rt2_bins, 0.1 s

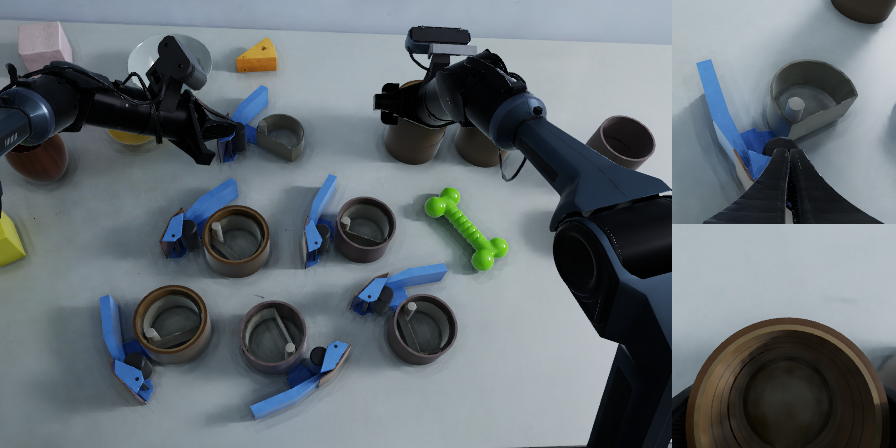R 528 -186 82, 54 0 -84, 0 -100 0, 87. L 496 101 66, 32 -73 -60, -86 -48 14, 2. Camera 8 5 704, 46 -8 -88, -2 -100 9

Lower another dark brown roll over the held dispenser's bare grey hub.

0 127 136 135 127 128 138 58 128 128 128 128 128 128 251
